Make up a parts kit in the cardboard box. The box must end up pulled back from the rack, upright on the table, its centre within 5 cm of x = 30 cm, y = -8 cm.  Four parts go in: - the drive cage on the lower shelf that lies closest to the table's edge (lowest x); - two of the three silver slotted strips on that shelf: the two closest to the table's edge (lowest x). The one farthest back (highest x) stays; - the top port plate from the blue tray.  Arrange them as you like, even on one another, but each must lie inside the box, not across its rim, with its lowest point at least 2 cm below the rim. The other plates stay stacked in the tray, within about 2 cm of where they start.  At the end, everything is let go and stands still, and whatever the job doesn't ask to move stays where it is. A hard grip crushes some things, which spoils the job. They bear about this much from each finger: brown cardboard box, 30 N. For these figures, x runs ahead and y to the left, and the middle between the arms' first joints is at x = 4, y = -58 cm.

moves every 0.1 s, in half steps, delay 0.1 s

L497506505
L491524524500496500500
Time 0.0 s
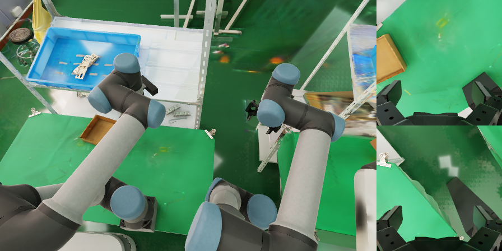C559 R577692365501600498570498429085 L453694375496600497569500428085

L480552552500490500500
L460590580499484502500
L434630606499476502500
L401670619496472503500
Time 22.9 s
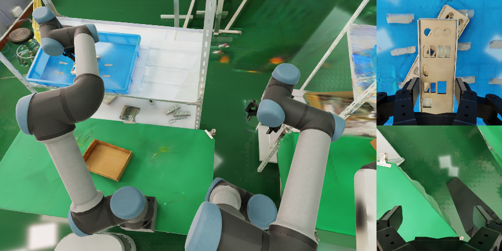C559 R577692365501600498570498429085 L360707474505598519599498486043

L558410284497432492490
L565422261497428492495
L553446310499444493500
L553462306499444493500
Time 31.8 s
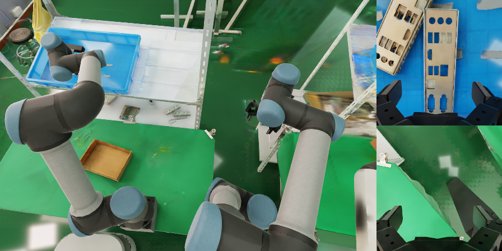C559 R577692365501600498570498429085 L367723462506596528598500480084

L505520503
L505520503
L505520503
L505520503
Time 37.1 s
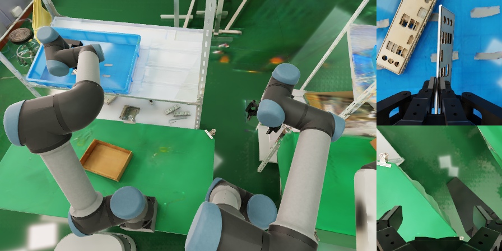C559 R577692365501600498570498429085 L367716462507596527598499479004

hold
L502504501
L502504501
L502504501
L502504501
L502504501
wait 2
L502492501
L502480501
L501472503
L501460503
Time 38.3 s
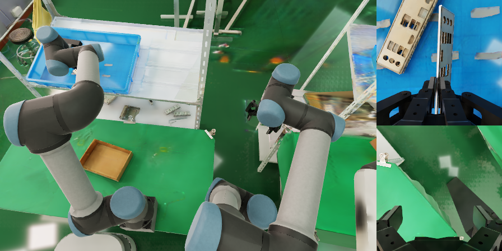C559 R577692365501600498570498429085 L366715462507596527598499479004

L500452504
L503450504
L503446504
L503444504
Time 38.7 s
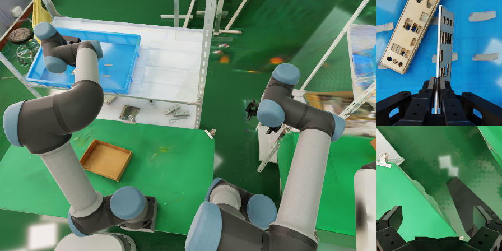C559 R577692365501600498570498429085 L366711462507596527598499479004

L502446505
L500446504
L500444504
L501446503
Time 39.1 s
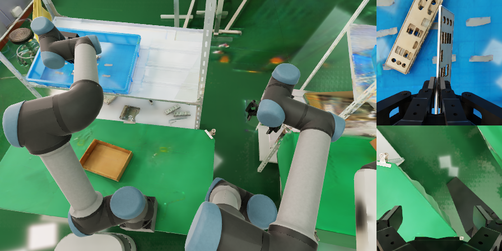C559 R577692365501600498570498429085 L366706463507596527598499479004

L501456503
L502468501
L502478501
L502484501
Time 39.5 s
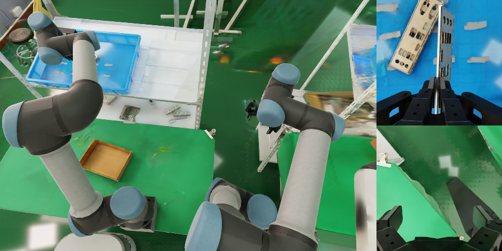C559 R577692365501600498570498429085 L366701463507596527598499479004

L502486501
L502488501
L502490501
L502492501
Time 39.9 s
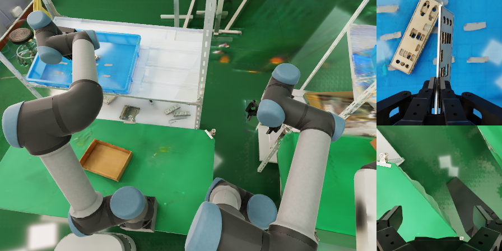C559 R577692365501600498570498429085 L366700463507596527598499479004

L502496501
hold
hold
hold
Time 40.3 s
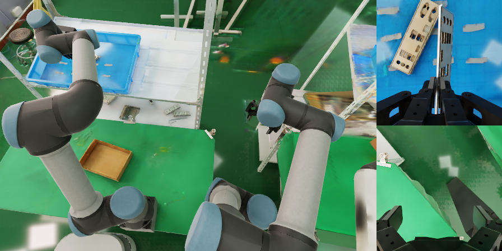C559 R577692365501600498570498429085 L367699463507596527598499479004

hold
L501496489501496498496
L505476458502484496496
L511450412505466494496
L521428359508446488496
L528414310512430484496
L537416274514418480496
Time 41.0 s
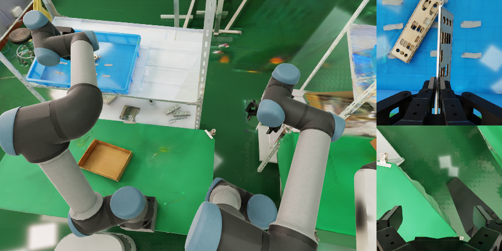C559 R577692365501600498570498429085 L368694455506595530600497491004

L544428255517412479496
L535452306513432482496
L535470315513436482496
L531484337512444484496
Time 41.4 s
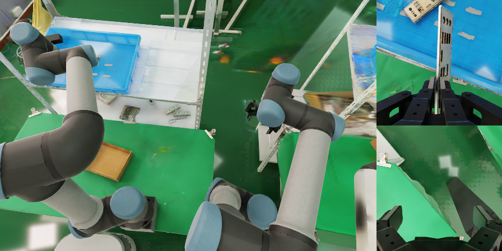C559 R577692365501600498570498429085 L373684429502593537597489523004

L526494366509454486496
L519500405507468490496
L510504441503480493496
L504504469502490496496
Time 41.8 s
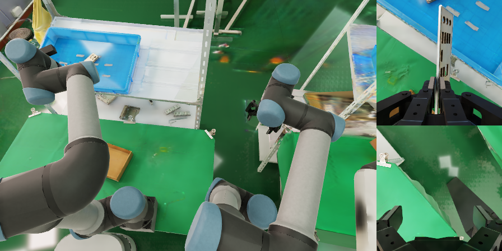C559 R577692365501600498570498429085 L377682412500591541590482541004

L499504484
L498504490
L498504495
L497504496
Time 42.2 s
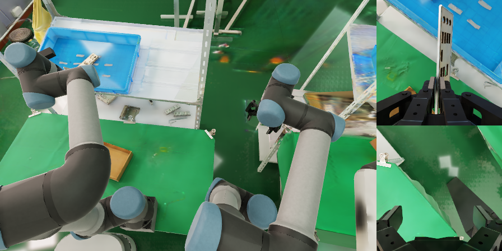C559 R577692365501600498570498429085 L377682410499591541588481543004

L498504499
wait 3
L499512502498498499496
L499542502497494496496
L499588502496486494496
